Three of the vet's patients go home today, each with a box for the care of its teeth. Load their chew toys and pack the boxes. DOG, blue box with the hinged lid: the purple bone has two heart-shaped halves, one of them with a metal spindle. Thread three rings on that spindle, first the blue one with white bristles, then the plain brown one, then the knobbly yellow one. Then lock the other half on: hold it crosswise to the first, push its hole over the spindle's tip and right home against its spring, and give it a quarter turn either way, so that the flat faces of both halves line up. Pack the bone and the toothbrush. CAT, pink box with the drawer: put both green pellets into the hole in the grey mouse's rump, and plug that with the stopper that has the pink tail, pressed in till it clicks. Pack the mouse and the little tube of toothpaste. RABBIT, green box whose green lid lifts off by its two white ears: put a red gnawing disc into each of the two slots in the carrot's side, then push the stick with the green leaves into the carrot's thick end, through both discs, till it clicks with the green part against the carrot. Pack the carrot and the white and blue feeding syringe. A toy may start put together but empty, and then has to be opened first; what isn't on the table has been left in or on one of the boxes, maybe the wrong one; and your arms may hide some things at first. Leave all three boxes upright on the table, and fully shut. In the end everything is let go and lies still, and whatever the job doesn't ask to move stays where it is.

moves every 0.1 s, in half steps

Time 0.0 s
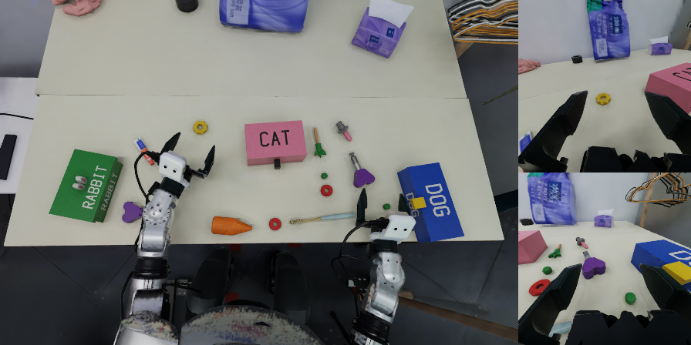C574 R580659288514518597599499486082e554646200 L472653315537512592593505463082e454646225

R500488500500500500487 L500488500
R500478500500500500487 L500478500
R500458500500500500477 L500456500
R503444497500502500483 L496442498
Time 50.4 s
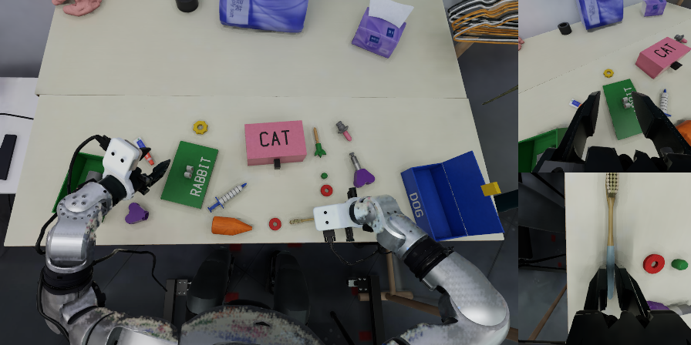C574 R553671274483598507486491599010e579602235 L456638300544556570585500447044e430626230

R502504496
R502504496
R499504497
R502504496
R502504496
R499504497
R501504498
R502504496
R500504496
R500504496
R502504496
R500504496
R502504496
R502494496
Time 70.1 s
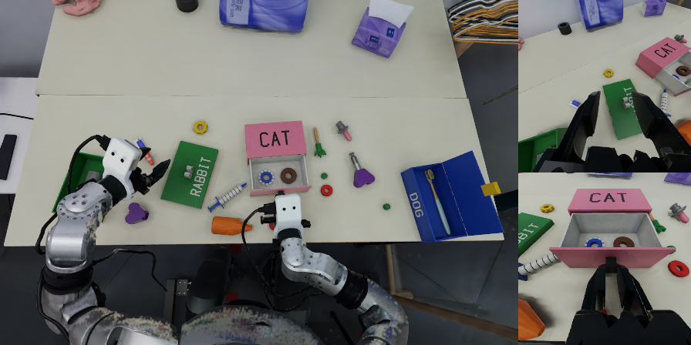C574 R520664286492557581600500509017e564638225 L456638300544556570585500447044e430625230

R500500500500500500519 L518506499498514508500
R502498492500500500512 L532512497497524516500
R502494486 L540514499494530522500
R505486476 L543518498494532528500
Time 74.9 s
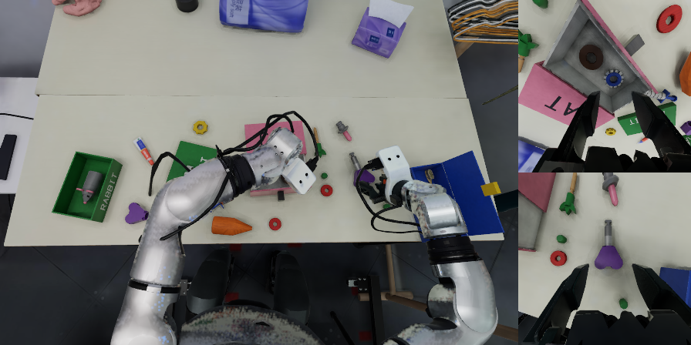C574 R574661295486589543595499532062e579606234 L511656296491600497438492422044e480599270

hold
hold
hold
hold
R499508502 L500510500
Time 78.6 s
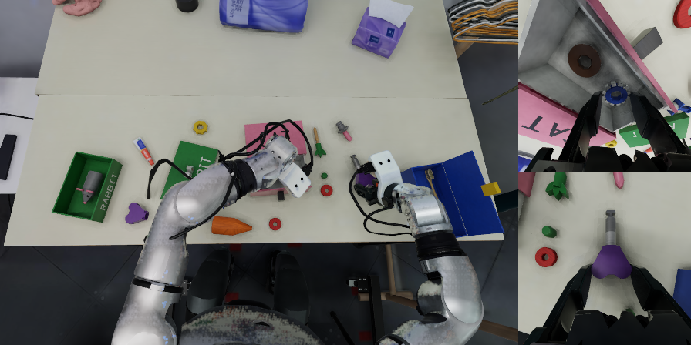C574 R574668295487590541595499532051e578610234 L511663296491600497438492422038e480602269

R476442491513492506490 L506428487494500489490
R454452476520486509490 L501436474487500481490
R431468464525480514490 L500450462481500474490
R417472466530476516490 L507458457479504468490
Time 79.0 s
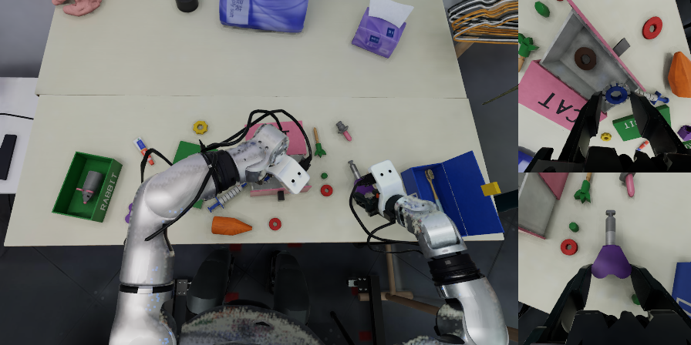C574 R568664288481587546592499538051e583607226 L509654293501599489439492421038e473596270

R425474476529478513490 L509466462482504472490
R425472476531478514490 L509472460483504470490e456482495
R425474472533478515490 L509478460481504469490e456488495
R434476472529480513490 L508482464482504472490
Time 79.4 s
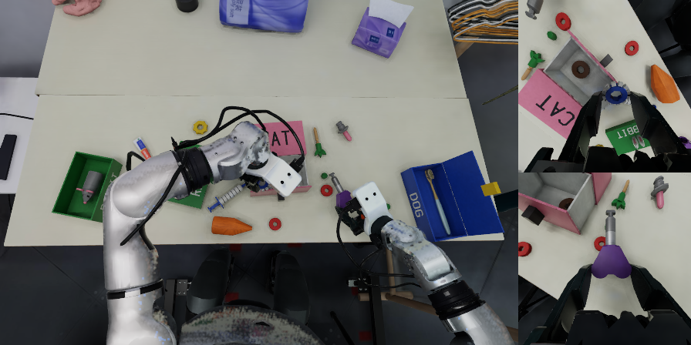C574 R557663281469578554587500549051e585606217 L508650287516596478438493422038e464594270

R430474475531478514490 L510484465483504470490
R430474470532478512490 L510484465482502467490
R437478469529480509490 L511484467485502471490
R434480467531478510490 L513482466485504471490
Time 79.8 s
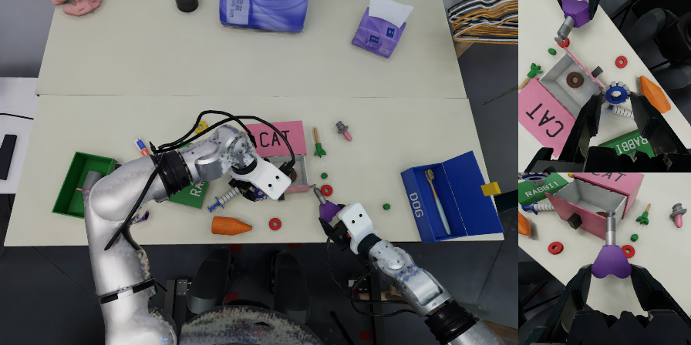C574 R546661275458567561581497559051e585606211 L508649282530590468437494422038e457596268

R432488462530478512490 L511482466484502468490
R437492460525480512490 L510482469483502470490
R439494465524480511490 L510480469484502468490
R443498467522482510490 L511478472486502469490
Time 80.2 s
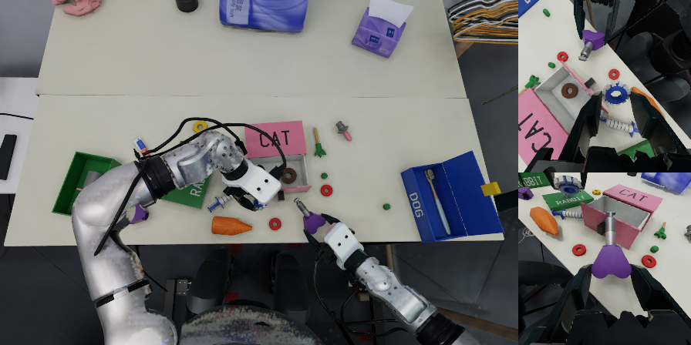C574 R536661269448555565574492566051e585609208 L507648276544580459437495423038e452599267

R447502467518484508490 L510480474487502472490
R460500473515488507490 L511480481490504478490
R466500478511490505490 L513486482491502481490
R470500479508490506490 L512488484493500481490
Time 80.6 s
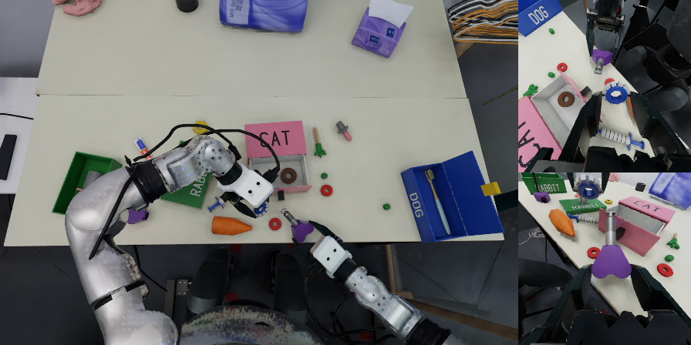C574 R530662265442548565570488571051e584613206 L508647272551572454436496423038e448601265

R474502479508492506490 L512490484492500483490
R478502481506494505490 L511488485494500484490
R481500485505494504490 L510490487495500487490
R483498485504494506490 L513492491498500490490
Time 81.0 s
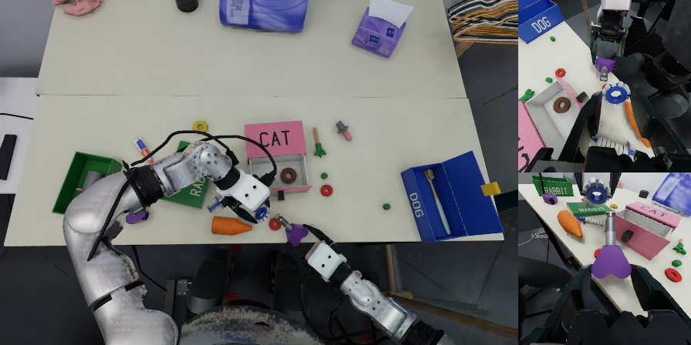C574 R527662263439545565568486572051e584615205 L508648270556567451436497423038e447603264

R483500485502496505490 L517496492500500491490
R482500483502496505490 L517498492501500494490
R484500486502496505490 L515498491
R487498490 L511496496
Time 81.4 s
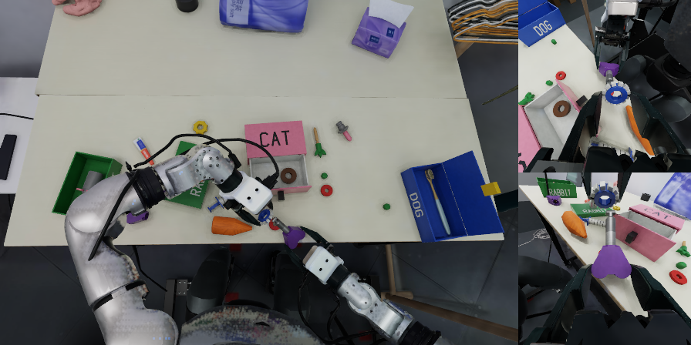C574 R526663262438543565567485573051e583616205 L510648269557566452436498423038e447603264

R491496491 L505496498
R491496491 L505494498
R491496491 L505494498
R493498492 L504494500
